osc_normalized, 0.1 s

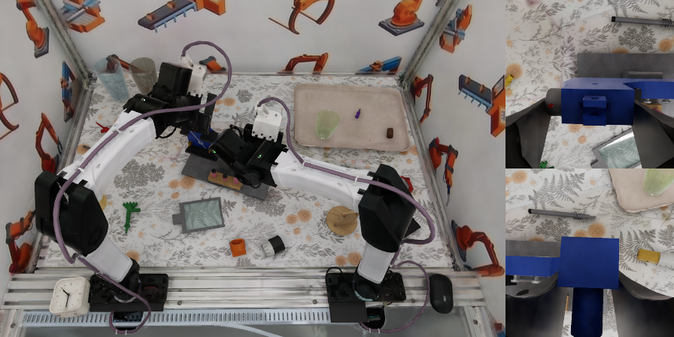R 328 -41 178, 84 -25 -48, -29 -96 -2, 43. L 399 147 206, 67 -20 -72, -30 -95 -2, 81. Camera -172 7 954, 49 -2 -87, -1 -100 2

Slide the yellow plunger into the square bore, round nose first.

[0.003, -0.018, 0.000, 0.000, 0.003, 0.023, 1.00, -0.016, -0.019, 0.000, 0.001, 0.001, 0.014, 0.17]
